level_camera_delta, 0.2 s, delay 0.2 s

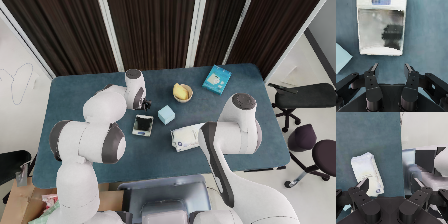R 233 876 318, 1 100 -1, 0 -1 -100, 85. L -144 1117 602, 0 100 0, -99 0 11, 50. Camera 1179, 1 89 46, 100 -1 0

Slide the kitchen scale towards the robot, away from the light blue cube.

L500510505500502500501
